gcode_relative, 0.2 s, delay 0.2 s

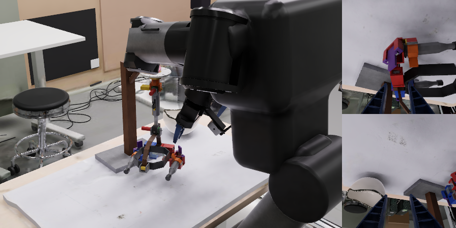R 336 -250 159, 49 19 -85, -38 93 -1, 33. L 345 -52 131, 35 13 -93, -40 92 -2, 29. Camera -554 884 768, 65 -65 -40, -71 -70 0

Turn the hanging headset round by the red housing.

T2 G91 G1 X1.3 Y0.3 Z-3.1 A-0.3 B-0.3 C0.8 S28.0
